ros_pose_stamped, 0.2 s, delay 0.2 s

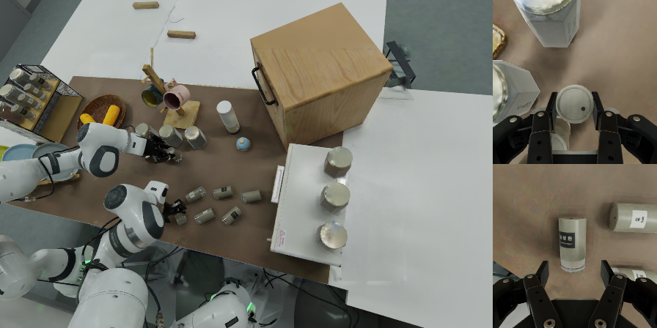R 286 -117 68, 0 -1 -100, 65 -76 1, 68. L 549 -5 72, 24 -37 -90, -84 -55 0, 40. Camera 246 -572 936, 31 23 -92, 20 -96 -17
right_pose: {position: {x: 0.2865, y: -0.1166, z: 0.0678}, orientation: {x: 0.937, y: 0.348, z: -0.002, w: 0.006}}
right_gripper: {position: 0.0675}
left_pose: {position: {x: 0.5489, y: -0.0049, z: 0.0716}, orientation: {x: 0.857, y: -0.462, z: 0.199, w: 0.109}}
left_gripper: {position: 0.0402}

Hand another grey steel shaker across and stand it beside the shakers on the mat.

right_pose: {position: {x: 0.2869, y: -0.1167, z: 0.0240}, orientation: {x: 0.937, y: 0.348, z: -0.001, w: 0.007}}
right_gripper: {position: 0.0680}
left_pose: {position: {x: 0.5496, y: -0.0052, z: 0.0794}, orientation: {x: 0.858, y: -0.461, z: 0.199, w: 0.109}}
left_gripper: {position: 0.0517}
